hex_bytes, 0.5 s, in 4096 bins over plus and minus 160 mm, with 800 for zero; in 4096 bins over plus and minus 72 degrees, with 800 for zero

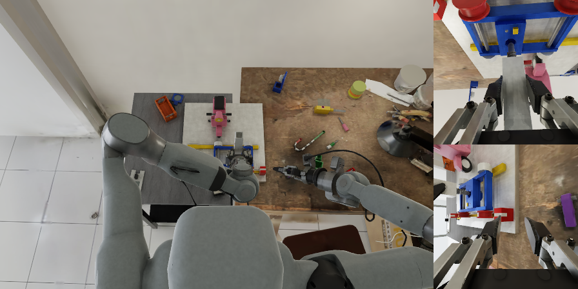R 218 1160 404, -63 68 38, 73 69 -2, 36. L 65 1106 470, 1 70 71, -100 1 1, 28. Camera 1229, -1 91 40, 100 1 0

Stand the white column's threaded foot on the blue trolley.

800800800800800800A3F86D7FC868800800800FFF
